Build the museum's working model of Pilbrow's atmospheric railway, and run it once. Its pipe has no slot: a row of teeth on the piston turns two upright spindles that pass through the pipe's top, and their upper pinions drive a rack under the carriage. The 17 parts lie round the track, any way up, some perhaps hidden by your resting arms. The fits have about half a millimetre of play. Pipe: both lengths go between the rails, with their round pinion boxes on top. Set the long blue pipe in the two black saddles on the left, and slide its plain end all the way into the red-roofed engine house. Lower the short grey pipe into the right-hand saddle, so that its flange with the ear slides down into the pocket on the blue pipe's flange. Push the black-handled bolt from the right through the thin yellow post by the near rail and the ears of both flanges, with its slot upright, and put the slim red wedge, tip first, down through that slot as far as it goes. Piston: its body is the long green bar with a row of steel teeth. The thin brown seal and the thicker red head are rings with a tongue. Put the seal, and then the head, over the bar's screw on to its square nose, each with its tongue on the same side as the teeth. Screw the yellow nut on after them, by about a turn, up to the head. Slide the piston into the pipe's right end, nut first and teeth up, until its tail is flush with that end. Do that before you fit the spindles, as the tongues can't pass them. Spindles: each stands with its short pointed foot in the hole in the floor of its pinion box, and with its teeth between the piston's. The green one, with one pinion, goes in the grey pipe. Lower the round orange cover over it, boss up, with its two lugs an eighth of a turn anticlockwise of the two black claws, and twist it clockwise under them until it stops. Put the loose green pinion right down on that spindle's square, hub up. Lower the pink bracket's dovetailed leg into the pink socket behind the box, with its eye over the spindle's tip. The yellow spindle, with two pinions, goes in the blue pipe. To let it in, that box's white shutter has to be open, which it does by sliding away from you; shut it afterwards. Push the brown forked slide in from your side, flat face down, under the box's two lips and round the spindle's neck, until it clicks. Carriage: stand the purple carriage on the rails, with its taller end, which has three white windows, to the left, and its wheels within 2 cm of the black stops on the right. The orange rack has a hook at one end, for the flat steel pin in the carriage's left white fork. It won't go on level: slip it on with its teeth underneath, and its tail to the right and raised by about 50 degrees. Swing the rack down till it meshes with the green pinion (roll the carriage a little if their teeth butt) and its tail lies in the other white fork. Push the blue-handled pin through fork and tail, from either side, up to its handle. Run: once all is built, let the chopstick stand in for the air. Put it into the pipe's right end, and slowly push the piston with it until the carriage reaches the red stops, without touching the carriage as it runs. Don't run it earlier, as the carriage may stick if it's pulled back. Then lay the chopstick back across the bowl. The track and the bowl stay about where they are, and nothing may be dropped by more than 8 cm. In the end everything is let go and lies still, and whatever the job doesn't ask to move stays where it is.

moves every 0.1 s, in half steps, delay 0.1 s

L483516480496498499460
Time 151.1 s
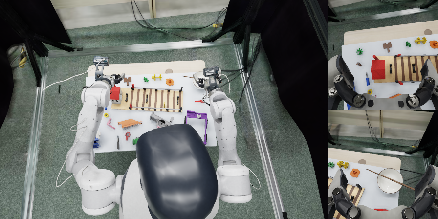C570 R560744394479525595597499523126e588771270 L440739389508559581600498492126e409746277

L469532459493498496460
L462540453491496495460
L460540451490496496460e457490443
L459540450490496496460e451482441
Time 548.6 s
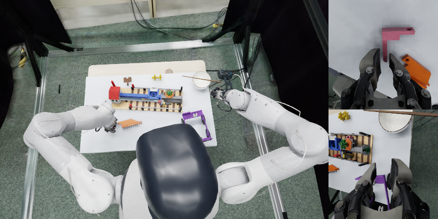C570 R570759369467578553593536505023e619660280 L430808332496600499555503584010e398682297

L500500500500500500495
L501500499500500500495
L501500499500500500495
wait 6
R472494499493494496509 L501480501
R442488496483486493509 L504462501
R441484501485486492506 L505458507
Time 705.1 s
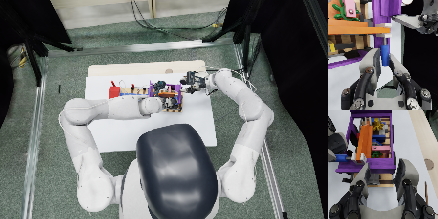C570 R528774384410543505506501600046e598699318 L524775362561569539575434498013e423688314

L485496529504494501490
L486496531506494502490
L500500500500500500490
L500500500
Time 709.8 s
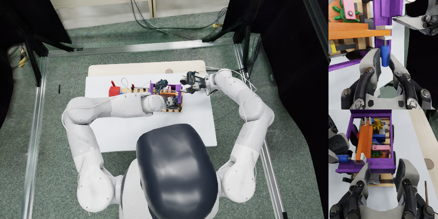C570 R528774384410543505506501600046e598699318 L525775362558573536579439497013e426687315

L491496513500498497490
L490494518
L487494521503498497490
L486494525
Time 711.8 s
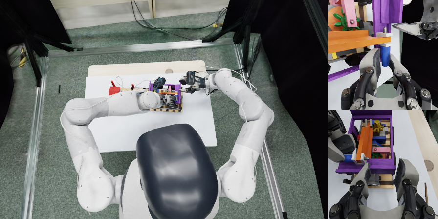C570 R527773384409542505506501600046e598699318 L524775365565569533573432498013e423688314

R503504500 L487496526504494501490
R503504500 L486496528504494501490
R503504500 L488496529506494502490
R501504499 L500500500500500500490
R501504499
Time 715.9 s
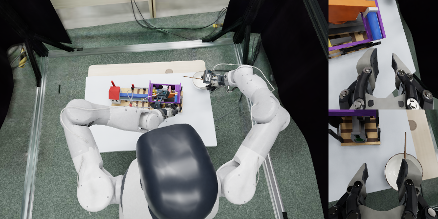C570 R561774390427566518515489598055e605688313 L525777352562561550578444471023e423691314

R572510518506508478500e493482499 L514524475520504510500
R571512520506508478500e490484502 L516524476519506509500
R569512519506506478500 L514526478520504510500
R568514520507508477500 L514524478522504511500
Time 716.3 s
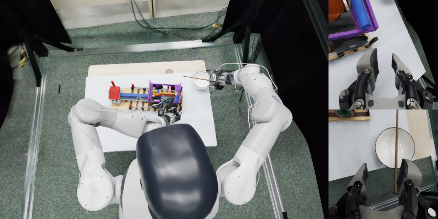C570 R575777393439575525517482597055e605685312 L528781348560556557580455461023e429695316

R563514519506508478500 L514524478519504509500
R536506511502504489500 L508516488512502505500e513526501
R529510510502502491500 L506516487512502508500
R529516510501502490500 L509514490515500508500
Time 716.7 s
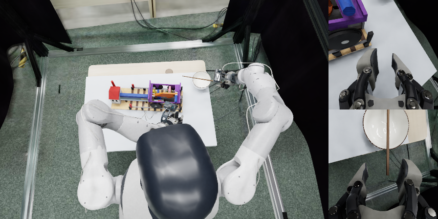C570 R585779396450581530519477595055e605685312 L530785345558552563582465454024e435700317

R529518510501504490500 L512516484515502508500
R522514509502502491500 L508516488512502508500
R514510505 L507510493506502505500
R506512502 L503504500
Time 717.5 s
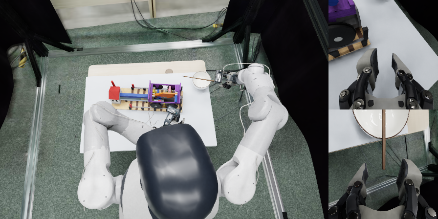C570 R590784399456584531518474595055e603687314 L532788342556549567583474450024e439705318

R496510504
R496504502
R496500502
R496498502
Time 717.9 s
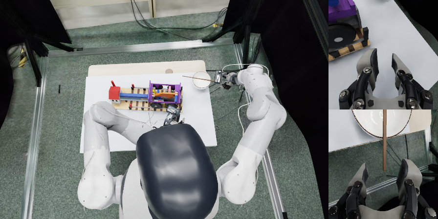C570 R590786399456584531518474595055e602689315 L532788342556549567583475450024e439705318

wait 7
R497506503500500500467
R495510506500502500467
R492518506500502500479
R493522507500500500495
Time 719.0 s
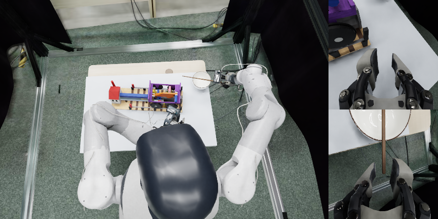C570 R589787400455584532519474595024e601690315 L532788342556549567583475450024e439705318

R495518506
R495516506
R495514506
R495516503
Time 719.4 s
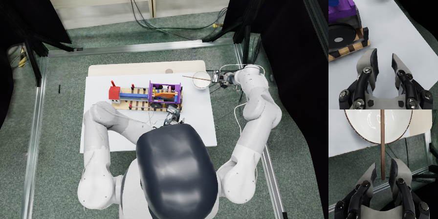C570 R587790401455584532519474595022e600693317 L532788342556549567583475450024e439705318

R495514503
R497510503
R499508501
R499508501
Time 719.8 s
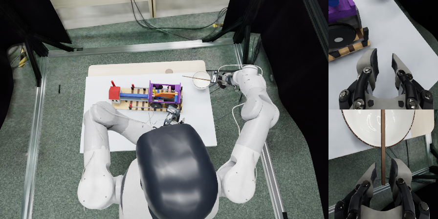C570 R586792402455584532519474595022e599695317 L532788342556549567583475450024e439705318

R500506503
R501504501
hold
hold
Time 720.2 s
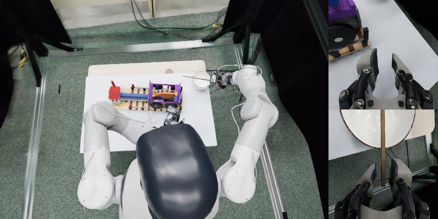C570 R586793402455584532519474595022e599696318 L532788342556549567583475450024e439705318

R501502499499500499478
R501502499499500499478
R501502501500500500490
R503502500500500500495
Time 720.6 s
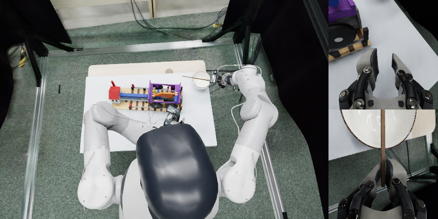C570 R586793402455584531519475595006e599696318 L532788342556549567583475450024e439705318

R501502499500500500495
R501502499500500500495
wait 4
R503476500
R503452500
R513446477501498499495
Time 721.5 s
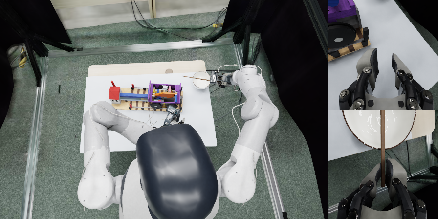C570 R586790402455584531519475595006e600694317 L532788342556549567583475450024e439705318

R520458448501494499495
R519472445
R517494448499496501495
R521518441500494500495
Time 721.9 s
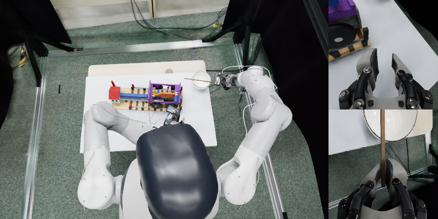C570 R588783395455584531516474595006e604684312 L532788342556549567583475450024e439705318

R524530433497494500495
R513516458
R511524470500496500495
R512540462503494500495
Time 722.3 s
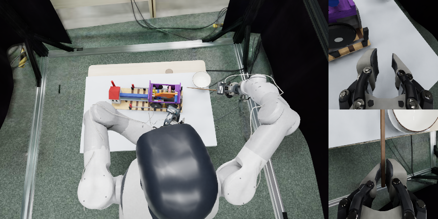C570 R592788383453584528512475596006e609681308 L532788342556549567583475450024e439705318

R517554448497496500495
R511536464
R503530476500496500495
R499530480
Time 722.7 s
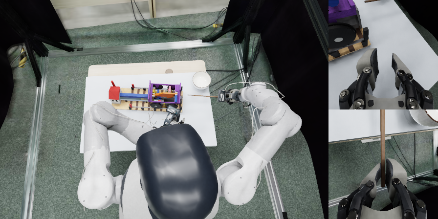C570 R594796376452584527509474596006e611684307 L532788342556549567583475450024e439705318

R498534475497498500495
R500526479
R501518487500498500495
R495512493
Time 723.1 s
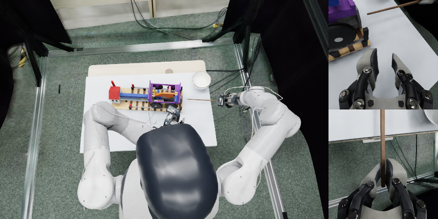C570 R593801373452584526507475596006e612686307 L532788342556549567583475450024e439705318

R490508496
R487506499
R486506501
R486508501
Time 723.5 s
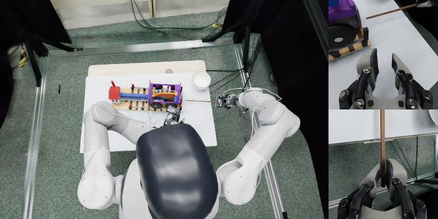C570 R592803372452584526507474596006e612687308 L532788342556549567583475450024e439705318

R486506501
R492504501
hold
hold
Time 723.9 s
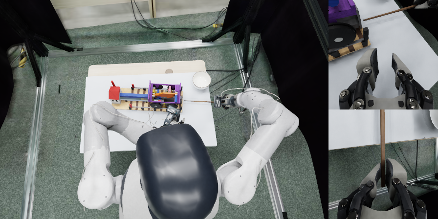C570 R590803372451584525507474596006e611687308 L532788342556549567583475450024e439705318

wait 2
R497498503
R495498503500500503495
R492498501499498504495
R493498502499500504495
R493498502
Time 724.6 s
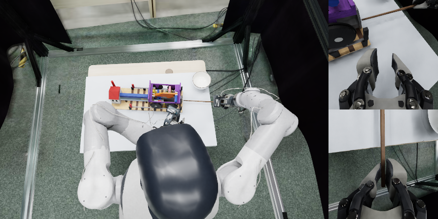C570 R588803372450583525507475597006e611687309 L532788342556549567583475450024e439705318

R489498501
R487500499
R485498502
R485498502
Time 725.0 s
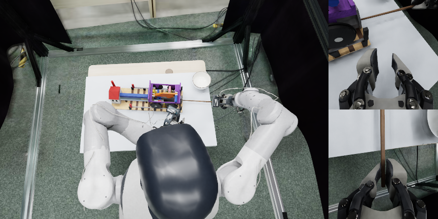C570 R586803372449583525507475597006e610687309 L532788342556549567583475450024e439705318

R485498502
R492498501
hold
hold
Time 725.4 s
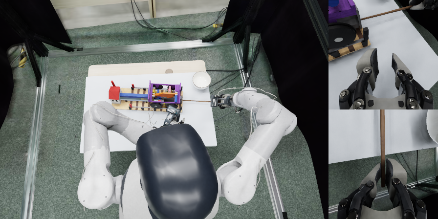C570 R584803372449582525507475597006e610687309 L532788342556549567583475450024e439705318

hold
R496498502
R490500502
R486500501
R486500501
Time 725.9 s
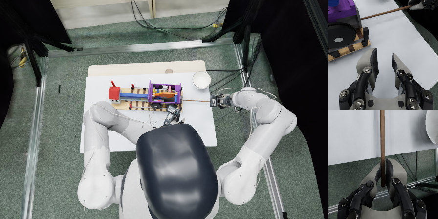C570 R583803373450583525507475597006e609687310 L532788342556549567583475450024e439705318

R486500501
R483500501
R483500501
R484500500
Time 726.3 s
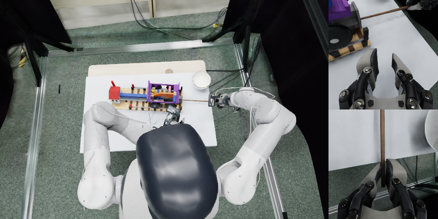C570 R580803373450583525507475597006e609687310 L532788342556549567583475450024e439705318

R484500500
R484500500
R483498501
R485498502
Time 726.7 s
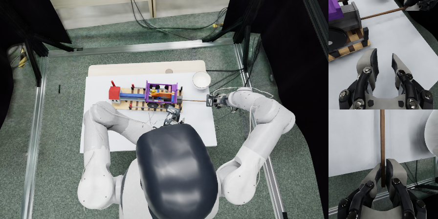C570 R578803373450583525507475597006e608686311 L532788342556549567583475450024e439705318

R485498502
R484500500
R484500500
R484500500
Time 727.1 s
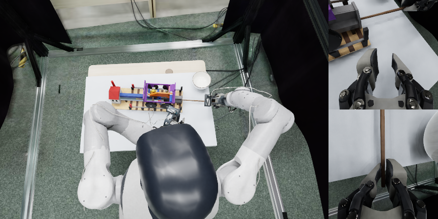C570 R575803373450583525507475597006e607686311 L532788342556549567583475450024e439705318

R483500501
R483500501
R484500500
R484500500
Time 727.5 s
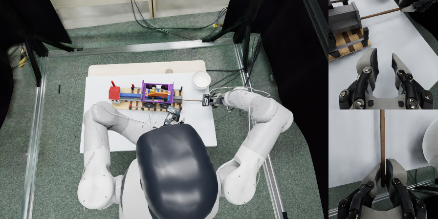C570 R572803374450583525507475596006e606686312 L532788342556549567583475450024e439705318

R484500500
R484500500
R484502500
R484502500
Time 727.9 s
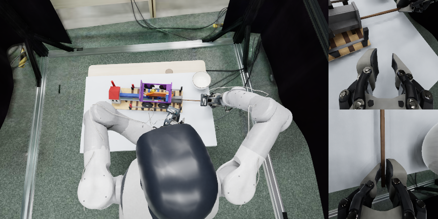C570 R570803374450583525507475596006e605685312 L532788342556549567583475450024e439705318

R484500500
R484500500
R484500500
R484500500
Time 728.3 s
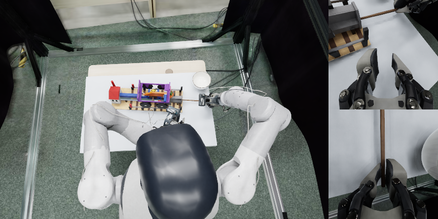C570 R567803374450583525507475596006e604685313 L532788342556549567583475450024e439705318

R484500500
R484500500
R484502500
R484502500
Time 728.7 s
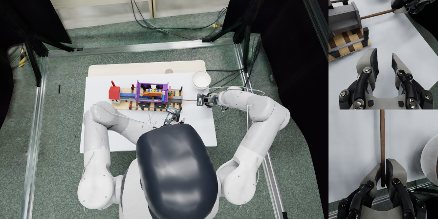C570 R564803374450583525507475596006e603685313 L532788342556549567583475450024e439705318

R484500500
R484500500
R484500500
R484502500
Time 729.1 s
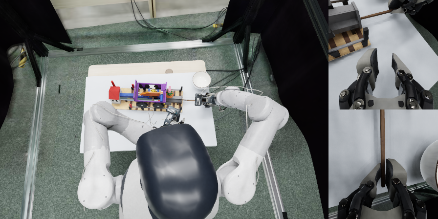C570 R562803374450583525507475596006e602685314 L532788342556549567583475450024e439705318

R484502500
R483500498
R483500498
R483500501
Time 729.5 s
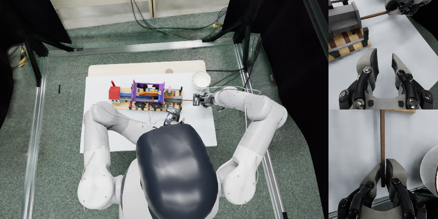C570 R559803374450583525507475597006e601685314 L532788342556549567583475450024e439705318

R485500502
R486500501
R486500501
R484500500
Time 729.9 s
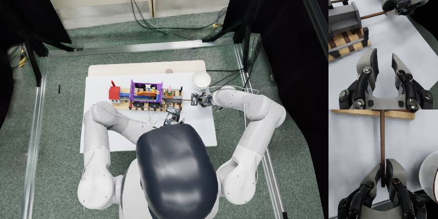C570 R556803375450583525507475596006e600685315 L532788342556549567583475450024e439705318

R483500498
R484502500
R484502500
R482500500
